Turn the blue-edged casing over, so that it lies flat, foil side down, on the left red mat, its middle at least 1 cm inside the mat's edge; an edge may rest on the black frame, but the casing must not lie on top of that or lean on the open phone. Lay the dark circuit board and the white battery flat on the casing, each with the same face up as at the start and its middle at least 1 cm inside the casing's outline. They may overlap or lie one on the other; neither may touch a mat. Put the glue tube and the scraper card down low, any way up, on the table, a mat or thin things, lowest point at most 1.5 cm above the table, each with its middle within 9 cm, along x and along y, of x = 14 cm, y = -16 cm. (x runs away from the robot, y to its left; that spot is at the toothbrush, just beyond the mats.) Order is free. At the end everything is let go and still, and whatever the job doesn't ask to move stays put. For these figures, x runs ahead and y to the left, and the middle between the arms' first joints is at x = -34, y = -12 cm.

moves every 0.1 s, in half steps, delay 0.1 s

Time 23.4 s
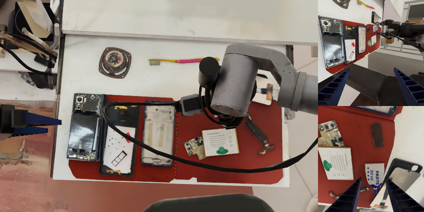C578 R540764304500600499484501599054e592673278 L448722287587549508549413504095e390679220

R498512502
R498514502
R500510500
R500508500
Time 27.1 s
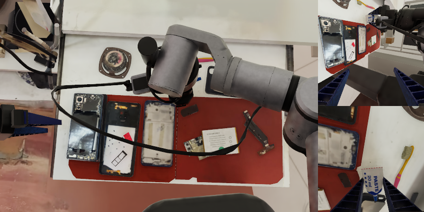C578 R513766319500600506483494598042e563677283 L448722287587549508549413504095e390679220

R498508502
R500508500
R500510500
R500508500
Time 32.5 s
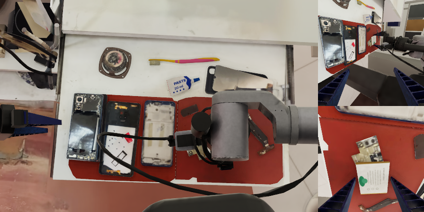C578 R536768284500600500492500600077e594681273 L448722287587549508549413504095e390679220

R500500500
hold
R500498500
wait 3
R500498500500500500469
R500498500500500500469
R500498500500500500480
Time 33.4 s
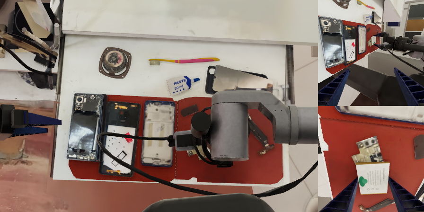C578 R536768283499600500492500600063e594681273 L448722287587549508549413504095e390679220

R502498500500500500483
R502500500500500500483
R500500500500500500483
hold
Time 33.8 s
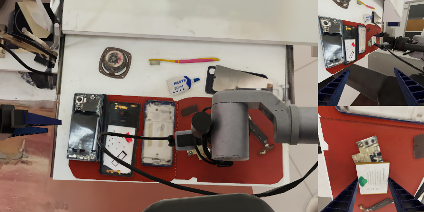C578 R536768284499600500492500600063e594680273 L448722287587549508549413504095e390679220

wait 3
R500494500
R500488500
R490474499
R480466499502502500490
R454466497502504500490
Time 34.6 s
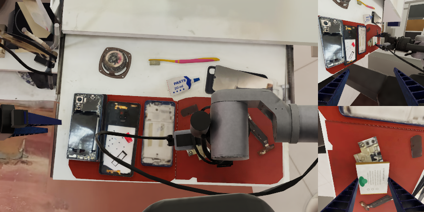C578 R534763283499600500493500600063e592680275 L448722287587549508549413504095e390679220

R440472494500506500490
R456482497
R456492497500506498490
R440498494500508498490
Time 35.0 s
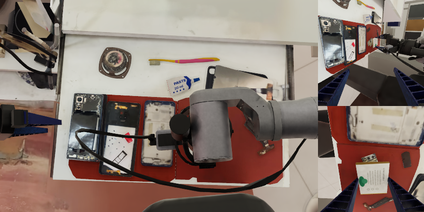C578 R524760282500600500497500600063e583680278 L448722287587549508549413504095e390679220

R434498494500506500490
R440502496500506498490e435496514
R438504494500506498490e433492514
R440504496502506500490
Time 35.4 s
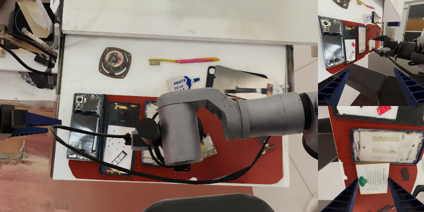C578 R510760280500600500502500600063e571682281 L448722287587549508549413504095e390679220

R464504498
R472508500500504500490
R472512500
R472512498e470492502
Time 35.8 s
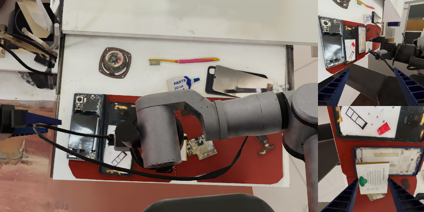C578 R503761280500600499504501600063e562681281 L448722287587549508549413504095e390679220

R478510501502504500490e476488505
R484506501
R488508499
R492512500
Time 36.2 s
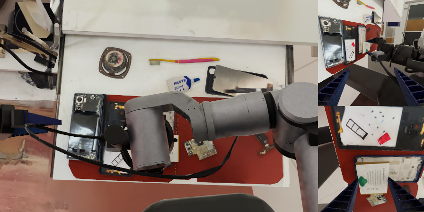C578 R500763279500600500506500600063e558681281 L448722287587549508549413504095e390679220

R492512502
R494512500
R494510500
R498510500
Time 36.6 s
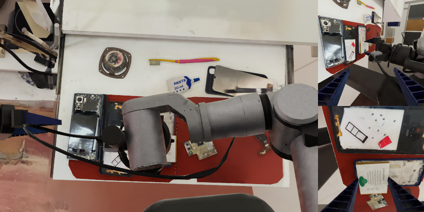C578 R499764279501600500506500600063e557682281 L448722287587549508549413504095e390679220

R498510500
R500506500
Re500492504
hold
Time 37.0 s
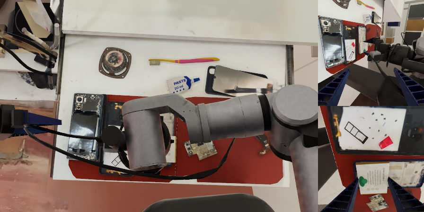C578 R499766279500600500506500600063e557682281 L448722287587549508549413504095e390679220

hold
hold
hold
hold
hold
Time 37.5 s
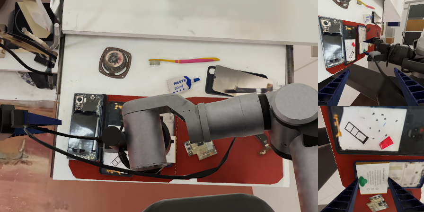C578 R499766279500600500506500600063e557681281 L448722287587549508549413504095e390679220

hold
hold
R500500500500500500514
R500500500500500500511
R500500500500500500508
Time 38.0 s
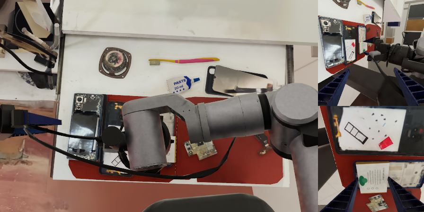C578 R499766279500600500506500600073e557681281 L448722287587549508549413504095e390679220

hold
hold
hold
R500494500
R500488500
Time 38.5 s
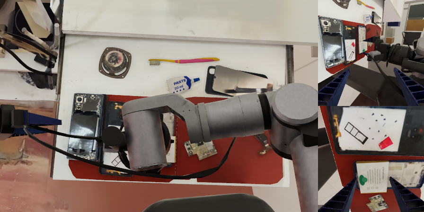C578 R499765279500600500506500600073e557681281 L448722287587549508549413504095e390679220

R512480501500496500500
R526474502500490500500
R550476501500480500500
R564480500500474500500
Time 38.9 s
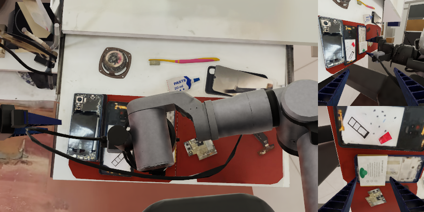C578 R503761280499600500498500600073e563678282 L448722287587549508549413504095e390679220

R570492498500472498500
R562502498498474498500
R550506499498480500500
R530504498500488500500
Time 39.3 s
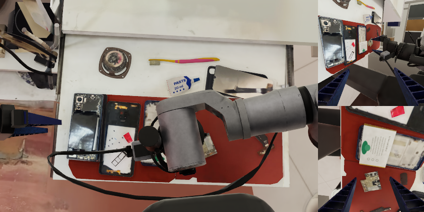C578 R516760280500600500481500598073e574675283 L448722287587549508549413504095e390679220

R522506497500488500495
R522510499500488502495
R524510501500490500500
R520508497500490500500
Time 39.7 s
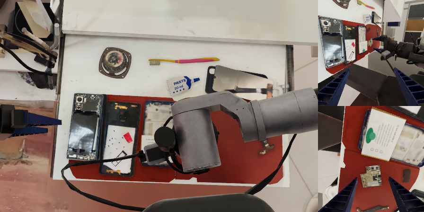C578 R521761280500600500473500596069e579675282 L448722287587549508549413504095e390679220

R514506499500492500500
R512506499
R510508501500496500500
R510510501500494500500
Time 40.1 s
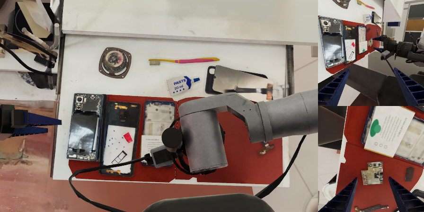C578 R523763280500600500469500595069e582674281 L448722287587549508549413504095e390679220

R508510498500494500500
R506508500500494500500
R504504500
hold
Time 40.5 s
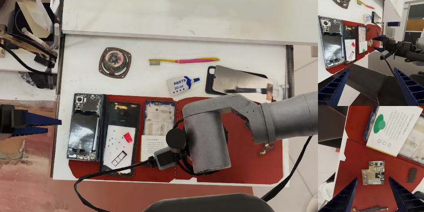C578 R525764280500600500466500594069e583675281 L448722287587549508549413504095e390679220

hold
hold
R502506500
R502512500
R502514500
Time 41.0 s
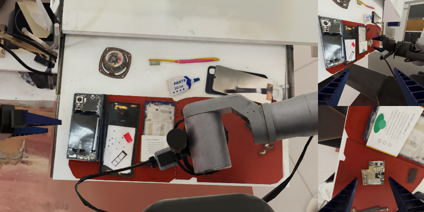C578 R525765280500600500466500594069e583675281 L448722287587549508549413504095e390679220

R500508500
R500508500
R500512500
R500514500
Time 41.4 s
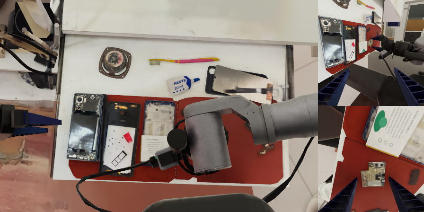C578 R525767280500600500466500594069e583676280 L448722287587549508549413504095e390679220

R498510500
R498508500
R500506500
R500506500
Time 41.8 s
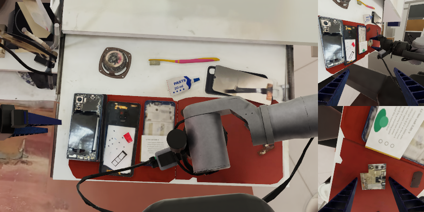C578 R525768280500600500466500594069e583677280 L448722287587549508549413504095e390679220

R500500500
hold
R500498500
R500496500
hold
R500498500500500500467
R500498500500500500467
R500498500500500500480
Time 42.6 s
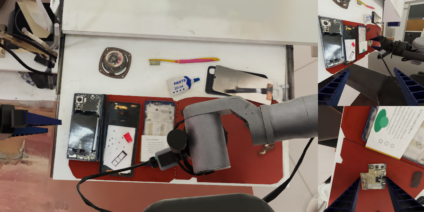C578 R525768280499600500466500594053e583677280 L448722287587549508549413504095e390679220

R500498500500500500484
R502500500500500500484
R502500500500500500484
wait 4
R500494500
R500486500
R489472509500506498490
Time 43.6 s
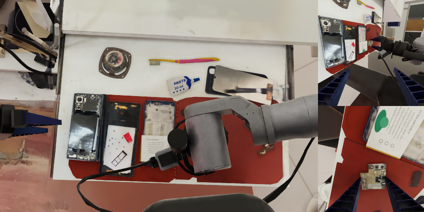C578 R525767280499600499465500594053e582676280 L448722287587549508549413504095e390679220

R481462517500512498490
R460466534502518500490
R449474543502524500490
R458482536502520500490
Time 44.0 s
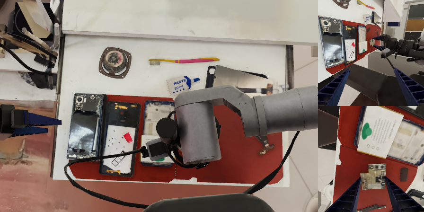C578 R518760285499600499477501597053e577674282 L448722287587549508549413504095e390679220

R460494538502520500490
R451500541500524498490
R449500545500524498490
R470500528500514500490
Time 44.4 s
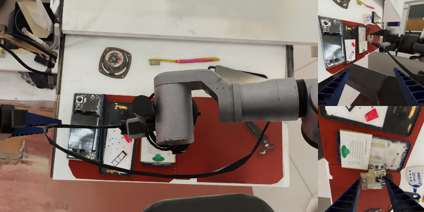C578 R508760292500600500492500600053e568675283 L448722287587549508549413504095e390679220

R479506523500512500490e474514496
R475510521500514498490
R475512521500514498490
R481508519502512498490
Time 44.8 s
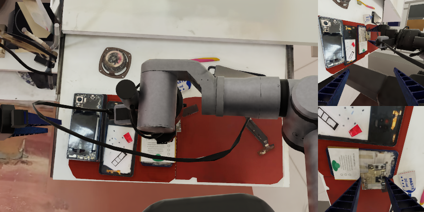C578 R503761296500600499500501600053e561677283 L448722287587549508549413504095e390679220

R487504515502508500490
R489508511
R491510510500504500490
R492512506
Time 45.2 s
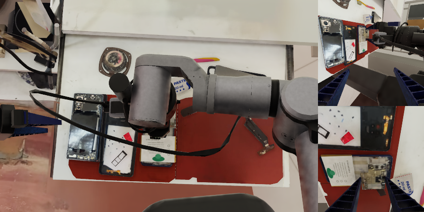C578 R501763298500600500505500600053e558677283 L448722287587549508549413504095e390679220

R494512506500504500490
R494512504
R498512504
R498512502
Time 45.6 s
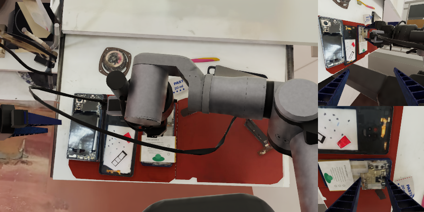C578 R500765299500600500506500600053e556678282 L448722287587549508549413504095e390679220

R500508502
hold
hold
hold
R498500500502500500514
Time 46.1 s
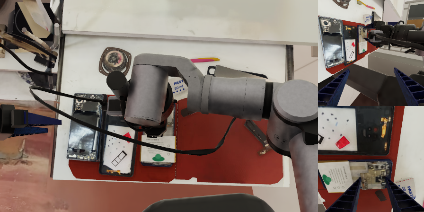C578 R500765299500600500506500600053e556679282 L448722287587549508549413504095e390679220

R500500500500500500511
R500500500500500502508
hold
hold
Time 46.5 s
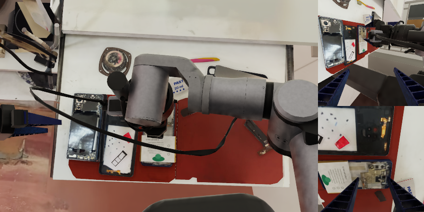C578 R501766299500600500506500600063e556679282 L448722287587549508549413504095e390679220

hold
R498492500
R500486500
R512478503500494498500
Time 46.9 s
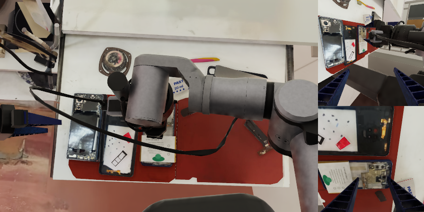C578 R500764299499600500506500600063e557678282 L448722287587549508549413504095e390679220

R522472503500488498500
R536474506500480500490
R550480509500472500490
R554492509500470498482
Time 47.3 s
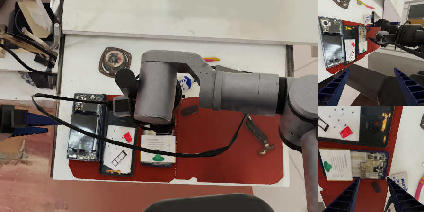C578 R507759301499600501492499600055e563675283 L448722287587549508549413504095e390679220

R546502505500474500486
R536508504498478500492
R522506501500488500500
R514508501500490500494
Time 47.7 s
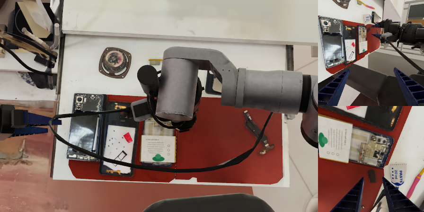C578 R514760302500600500477500597042e570674284 L448722287587549508549413504095e390679220

R516510501500488500494
R518512503500488500500
R514510501500490500500
R512508501500492500500
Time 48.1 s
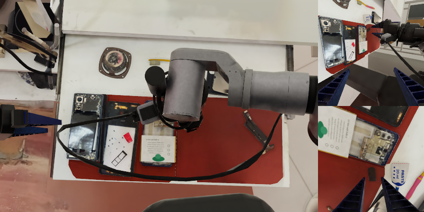C578 R516762303499600500469499595037e573674283 L448722287587549508549413504095e390679220

R508506500
R508508500500494500500
R506510500500492500500
R508512500500494500500
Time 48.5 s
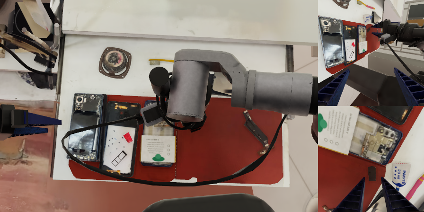C578 R518763303499600501465499594037e574674283 L448722287587549508549413504095e390679220

R506508500
R506504500
hold
hold
